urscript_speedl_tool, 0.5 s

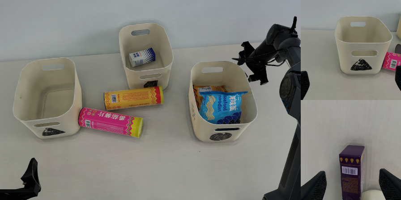R 354 651 584, -8 96 26, 28 27 -92, 68. L -333 537 178, -14 29 95, 98 -7 16, 105. Camera 728, 0 82 57, 100 0 0

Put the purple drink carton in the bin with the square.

speedl(in_tool([0.001, 0.002, 0.045, 0.00, 0.00, 0.02]), a=5) # right
rq_move(88) # right
speedl(in_tool([0.000, 0.000, 0.000, 0.00, 0.00, 0.00]), a=5) # left
rq_move(0) # left
